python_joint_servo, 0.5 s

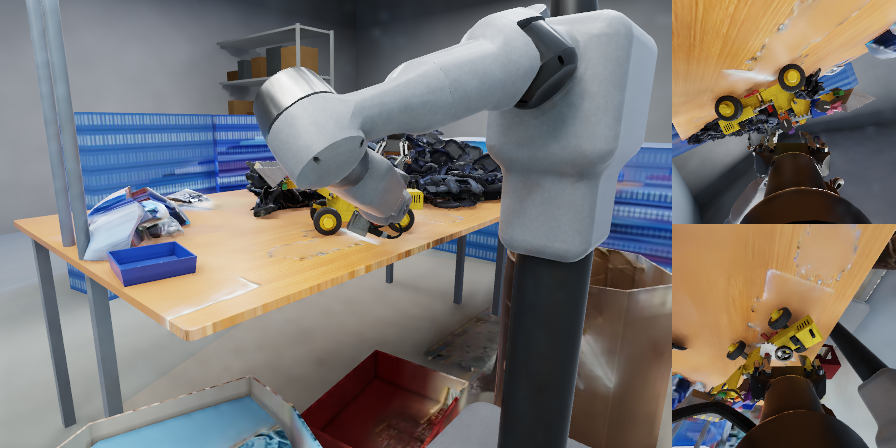R joints 63 49 -109 85 -118 0 64, 481 -135 139, -12 48 -87, -97 -24 0, 63. L joints 18 -23 56 -127 152 9 32, 453 32 160, 77 -64 1, 58 71 41, 52. Camera -249 853 295, 67 -71 -23, -73 -68 0
right.servo_j([1.093, 0.852, -1.909, 1.490, -2.065, -0.007, 1.125])
right.gripper.move(0.063)
left.servo_j([0.308, -0.409, 0.981, -2.213, 2.651, 0.152, 0.552])
left.gripper.move(0.052)

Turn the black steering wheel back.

right.servo_j([1.068, 0.866, -1.907, 1.495, -2.069, -0.012, 1.095])
right.gripper.move(0.064)
left.gripper.move(0.053)
